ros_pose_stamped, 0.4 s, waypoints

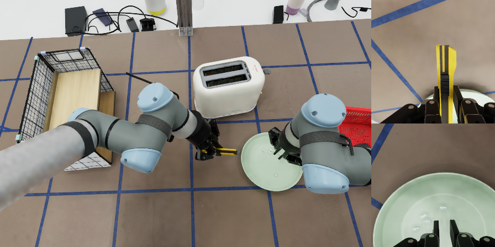R 409 -284 45, 1 0 -100, -83 -56 -1, 17. L 415 -85 85, -16 -48 -87, 95 -31 0, 20. Camera 173 -23 799, 43 4 -90, -2 -100 -6
right_pose: {position: {x: 0.4087, y: -0.2842, z: 0.0451}, orientation: {x: -0.884, y: 0.468, z: -0.002, w: 0.003}}
right_gripper: {position: 0.0171}
left_pose: {position: {x: 0.4153, y: -0.0847, z: 0.0854}, orientation: {x: 0.783, y: 0.565, z: -0.210, w: 0.152}}
left_gripper: {position: 0.0204}

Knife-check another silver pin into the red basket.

right_pose: {position: {x: 0.4150, y: -0.2937, z: 0.0279}, orientation: {x: -0.884, y: 0.468, z: -0.002, w: 0.003}}
left_pose: {position: {x: 0.4155, y: -0.0848, z: 0.0854}, orientation: {x: 0.783, y: 0.565, z: -0.210, w: 0.152}}
left_gripper: {position: 0.0000}
